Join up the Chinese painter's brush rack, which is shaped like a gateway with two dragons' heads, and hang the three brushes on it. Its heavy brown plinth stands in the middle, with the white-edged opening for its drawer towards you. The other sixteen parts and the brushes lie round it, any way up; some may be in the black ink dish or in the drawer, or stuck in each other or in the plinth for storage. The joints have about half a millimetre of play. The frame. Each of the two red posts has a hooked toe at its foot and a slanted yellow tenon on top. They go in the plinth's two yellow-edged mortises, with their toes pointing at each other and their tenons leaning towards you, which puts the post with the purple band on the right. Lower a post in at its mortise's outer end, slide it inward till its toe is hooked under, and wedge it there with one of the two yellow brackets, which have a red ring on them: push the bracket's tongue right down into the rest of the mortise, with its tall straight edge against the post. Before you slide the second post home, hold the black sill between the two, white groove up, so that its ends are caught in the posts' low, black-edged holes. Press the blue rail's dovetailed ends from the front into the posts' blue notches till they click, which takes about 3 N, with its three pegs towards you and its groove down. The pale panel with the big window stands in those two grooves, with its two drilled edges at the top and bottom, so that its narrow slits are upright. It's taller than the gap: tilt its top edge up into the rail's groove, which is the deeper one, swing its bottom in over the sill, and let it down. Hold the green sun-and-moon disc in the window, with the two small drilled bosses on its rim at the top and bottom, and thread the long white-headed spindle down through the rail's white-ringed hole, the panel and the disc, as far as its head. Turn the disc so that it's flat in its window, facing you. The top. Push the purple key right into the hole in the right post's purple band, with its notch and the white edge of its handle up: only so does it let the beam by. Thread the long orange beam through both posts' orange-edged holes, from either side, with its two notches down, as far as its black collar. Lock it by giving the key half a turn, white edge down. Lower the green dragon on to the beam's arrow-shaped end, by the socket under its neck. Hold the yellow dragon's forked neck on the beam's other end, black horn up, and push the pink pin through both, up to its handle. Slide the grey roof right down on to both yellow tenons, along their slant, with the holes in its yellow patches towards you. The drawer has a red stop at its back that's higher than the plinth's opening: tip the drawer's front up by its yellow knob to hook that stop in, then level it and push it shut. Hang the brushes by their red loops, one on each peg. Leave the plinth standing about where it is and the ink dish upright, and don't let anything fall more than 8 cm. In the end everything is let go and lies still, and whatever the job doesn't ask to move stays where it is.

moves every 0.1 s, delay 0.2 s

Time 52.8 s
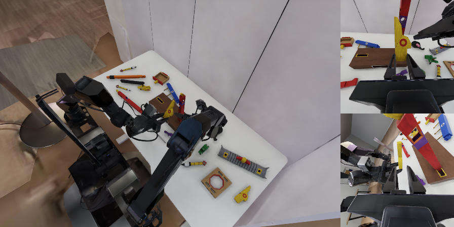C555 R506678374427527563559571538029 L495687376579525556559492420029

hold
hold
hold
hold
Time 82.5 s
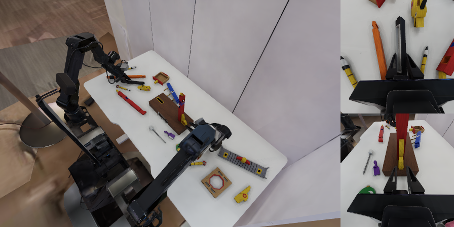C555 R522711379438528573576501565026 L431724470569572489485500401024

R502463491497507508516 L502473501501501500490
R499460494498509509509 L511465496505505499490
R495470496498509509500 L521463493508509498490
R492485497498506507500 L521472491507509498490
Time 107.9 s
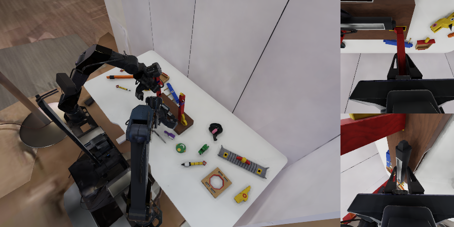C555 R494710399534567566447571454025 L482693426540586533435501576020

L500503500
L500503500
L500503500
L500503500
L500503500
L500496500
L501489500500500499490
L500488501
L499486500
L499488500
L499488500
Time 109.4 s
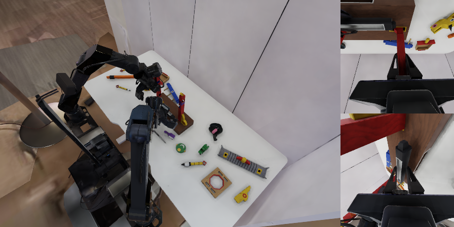C555 R494710399534567566447571454025 L482692426539586532435501576020

L500497500
hold
hold
hold
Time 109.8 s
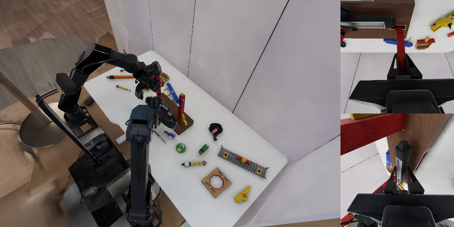C555 R494710399534567566447571454025 L482691426540586532435502576020

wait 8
L500502501500500501490
L500504502500501502490
L500504502
L500503502
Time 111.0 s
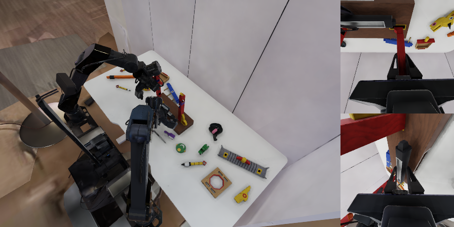C555 R494710399534567566447571454025 L482690426540586532436501576020

L500503501
L500502501
L500503501
L500503501
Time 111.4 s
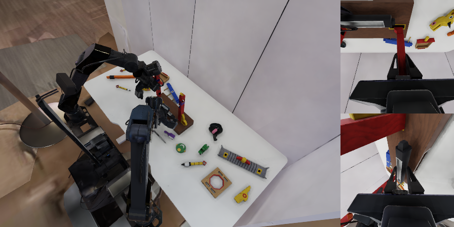C555 R494710399534567566447571454025 L482691426539586532436501577020

L500502501
hold
hold
hold
hold
hold
hold
hold
hold
hold
hold
L500500499
L500500498
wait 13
L499501499
hold
hold
hold
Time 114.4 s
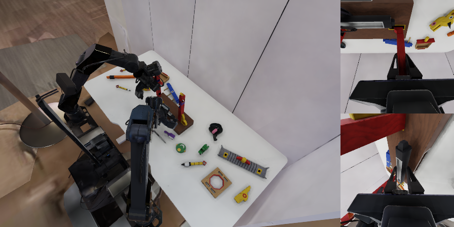C555 R494710399534567566447571454025 L482692427539586532436500577020

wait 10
L501500500
L501503500
L500505500
L500507500
L499508500
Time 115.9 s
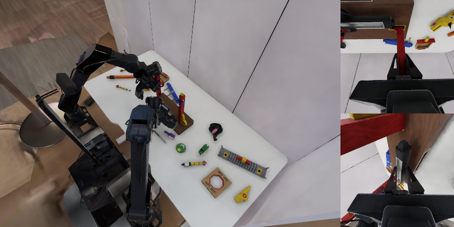C555 R494710399534567566447571454025 L482692427540586532436501577020

L500505500
L500504500
L500504500
L500503501
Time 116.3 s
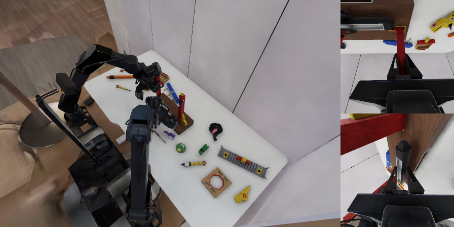C555 R494710399534567566447571454025 L482693426540586532436501577020

L500504501
L500503501
L500503501
L501503500
L501503500
L500503500
L500503500
L501503500
L501503500
L500502500
L500502500
L501502500
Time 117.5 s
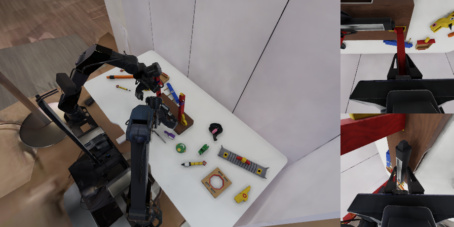C555 R494710399534567566447571454025 L482693426540586533436500577020

L501502500
L500503500
L500507500499500501490
L499512500
L499516500
L498517501
L497508501
L497505501
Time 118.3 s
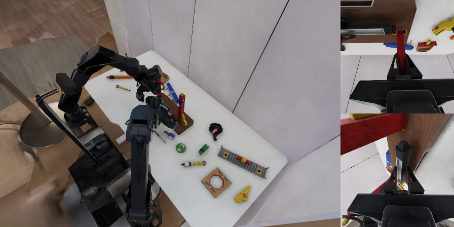C555 R494710399534567566447571454025 L483698426539586532436501577020

L497505501
L497506501
L497505501
L497503501
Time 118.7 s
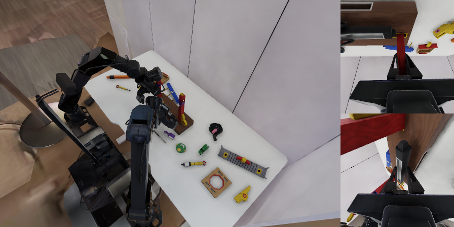C555 R494710399534567566447571454025 L483700426540586532436501577020

L497501501
L497501501
L497500501
L497501501
